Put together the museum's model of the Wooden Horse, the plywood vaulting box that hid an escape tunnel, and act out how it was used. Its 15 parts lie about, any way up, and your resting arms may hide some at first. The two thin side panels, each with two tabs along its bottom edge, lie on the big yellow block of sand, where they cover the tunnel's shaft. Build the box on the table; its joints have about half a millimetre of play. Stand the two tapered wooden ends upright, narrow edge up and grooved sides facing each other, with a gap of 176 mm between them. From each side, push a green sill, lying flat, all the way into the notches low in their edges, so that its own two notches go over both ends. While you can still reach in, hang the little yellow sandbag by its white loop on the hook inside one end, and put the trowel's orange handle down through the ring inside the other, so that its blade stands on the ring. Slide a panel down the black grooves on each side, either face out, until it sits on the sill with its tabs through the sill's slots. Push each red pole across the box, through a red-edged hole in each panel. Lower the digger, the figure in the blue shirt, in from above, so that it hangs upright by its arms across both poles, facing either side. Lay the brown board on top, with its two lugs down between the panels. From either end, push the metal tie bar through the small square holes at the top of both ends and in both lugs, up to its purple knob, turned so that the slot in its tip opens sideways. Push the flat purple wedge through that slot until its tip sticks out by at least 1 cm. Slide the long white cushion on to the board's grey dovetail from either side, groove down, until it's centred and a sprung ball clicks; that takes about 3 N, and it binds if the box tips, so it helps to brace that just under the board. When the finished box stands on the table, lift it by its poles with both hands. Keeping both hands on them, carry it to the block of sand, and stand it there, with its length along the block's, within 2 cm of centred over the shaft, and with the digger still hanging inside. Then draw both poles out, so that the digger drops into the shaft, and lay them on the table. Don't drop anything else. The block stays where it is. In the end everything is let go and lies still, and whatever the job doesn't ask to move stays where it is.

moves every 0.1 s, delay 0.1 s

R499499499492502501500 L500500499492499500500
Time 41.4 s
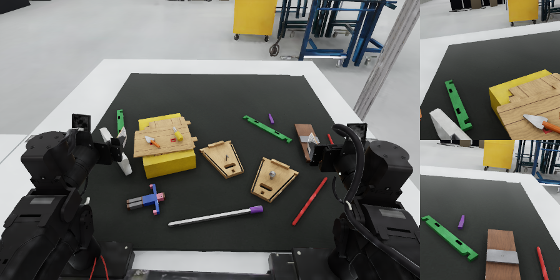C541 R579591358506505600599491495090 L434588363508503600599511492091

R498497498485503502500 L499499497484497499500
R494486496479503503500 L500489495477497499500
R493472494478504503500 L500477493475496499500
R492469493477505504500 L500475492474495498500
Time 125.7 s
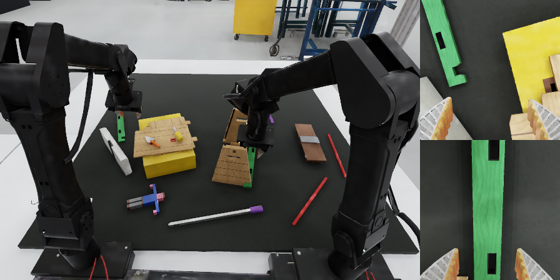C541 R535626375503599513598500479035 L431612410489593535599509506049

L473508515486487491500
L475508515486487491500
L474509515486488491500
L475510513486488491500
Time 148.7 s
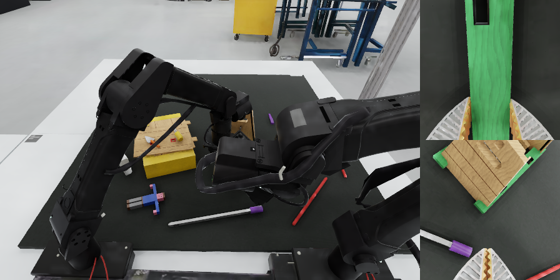C541 R529596331499576565576458549000 L511637381503599513598499480024

R510497501474482507500
R507495502478477512500
R504493503486473518500
R502495504492470521500
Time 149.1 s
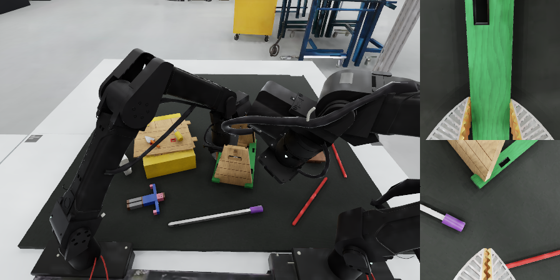C541 R539594334492589546576476560000 L511637381503599513598499480024

R500497505501469521500
R497494509508469522500
R494491511516469520500
R493487514522471519500
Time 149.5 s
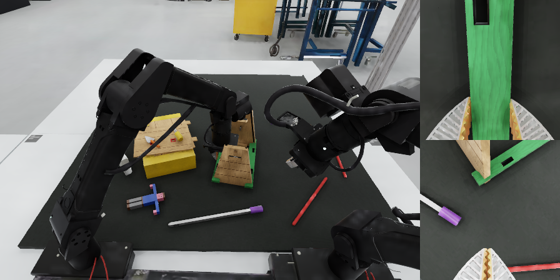C541 R549595337472587541571490570000 L511637381503599513598499480024

R492486517527472516500
R493486520530474513500
R490495526526474510500
R488504532521474508500
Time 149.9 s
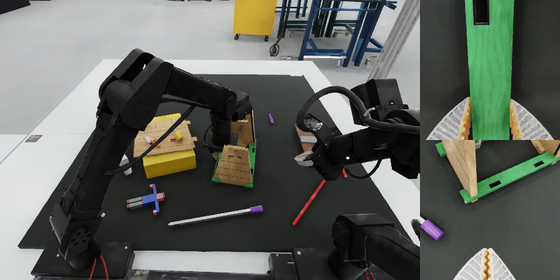C541 R554596340457574552564484575000 L511637381503599513598499480024

R486502529517477506500
R485509530511479505500
R484512531509481505500
R485521534504481505500
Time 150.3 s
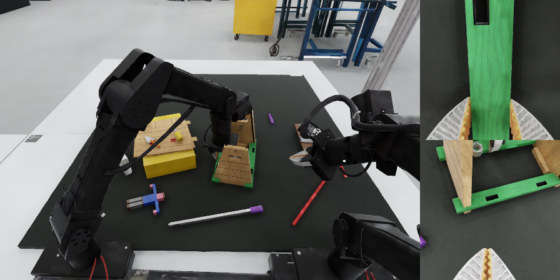C541 R553602347447569549552481583000 L511637381503599513598500480024

R486517529504484505500
R487517529504485505500
R486517529505485505500
R485523531502483506500
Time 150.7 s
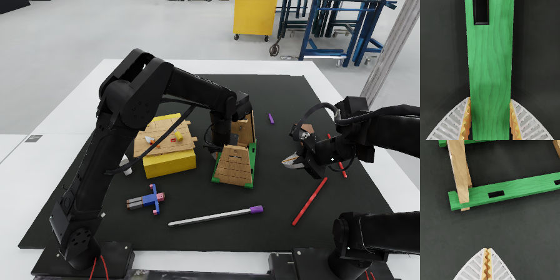C541 R552613353442573537543489590000 L511637382503599513598500480024

R485516528503485506500
R485511533505485506500
R485511538505486507500
R484518539502486507500
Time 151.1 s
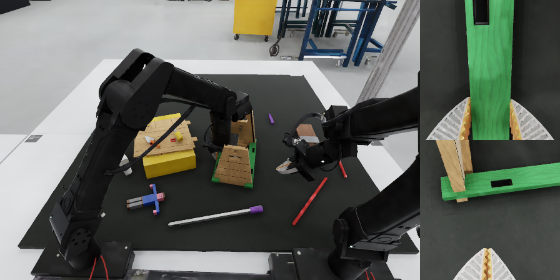C541 R552624358439575525534497594000 L511637382503599513598500480024

R485511529503488507500
R485507528505490507500
R486504528505492507500
R486507529503493508500
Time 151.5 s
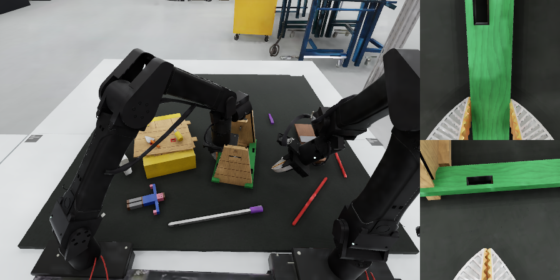C541 R551631365437576518528500596000 L511637382503599513598500480024

R486505524503494508500
R486503521503495508500
R486501520504495507500
R486501520504496507500
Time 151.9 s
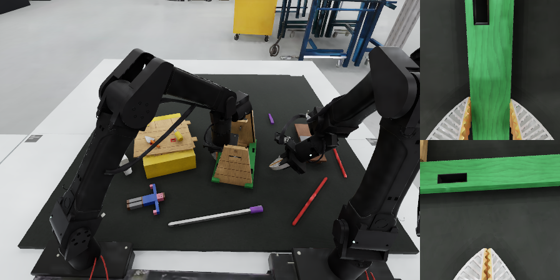C541 R551634370436576516526501597000 L511637382503599513598500480024

R486500518503496507500
R487501517503496507500
R487500515503496507500
R487500514502496507500
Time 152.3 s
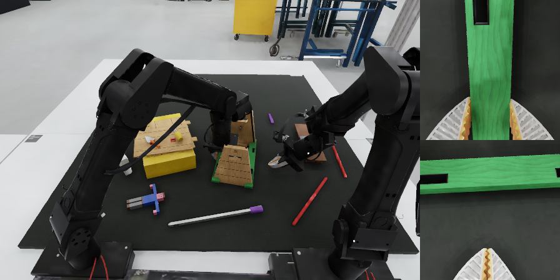C541 R551636373436575516526500597000 L511637382503599513598500480024

R487501514502496507500
R486500513502496507500
R486500510502496507500
R486499508502496507500
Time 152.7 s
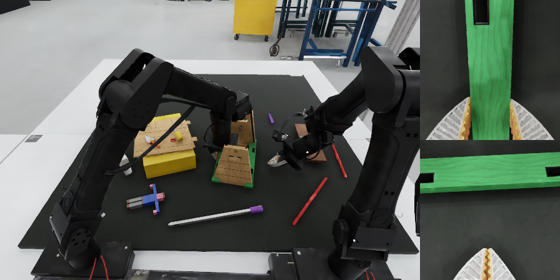C541 R551636375436575516526501597000 L511637382503599513598500480024

R486498508502496507500
R486498508502496507500
R486498508502496507500
R488498506502497507500
R492497504502498505500
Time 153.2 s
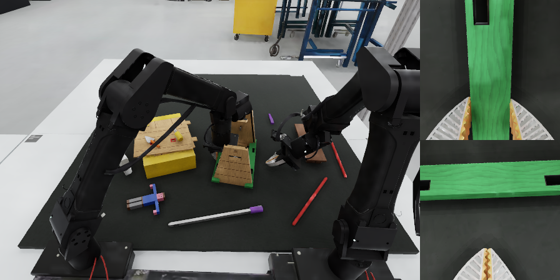C541 R549637376434574515524501597000 L511637382503599513598500480024

R495497502502499504500
R498498502
hold
hold
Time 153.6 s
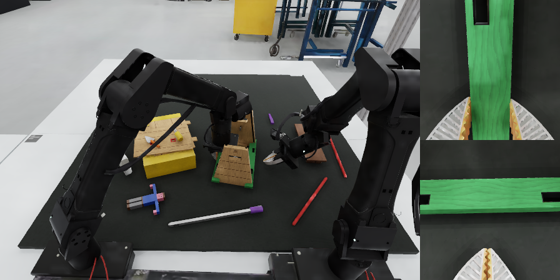C541 R548636377431570516522500597000 L511637382503599513598500480024

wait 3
R497501501
R494501502
R490502503
R490502502
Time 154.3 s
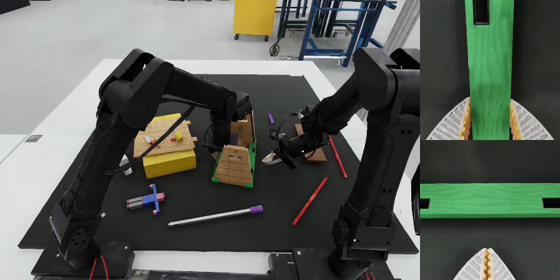C541 R546636377430570516521499598000 L511637382503599513598500480024

R492503502498503499500
R493503502498503499500
R493503501497503499500
R494504500497503499500
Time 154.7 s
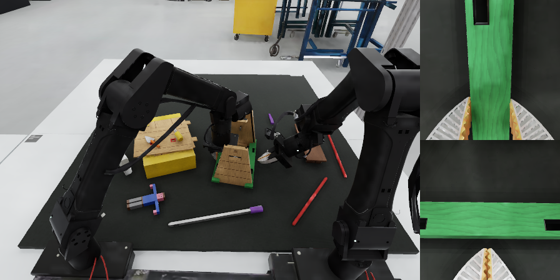C541 R543636378430569516520498598000 L511637382503599513598500480024

R496505499497503498500
R498505499497503498500
R500505498497503498500
R501505498497503498500
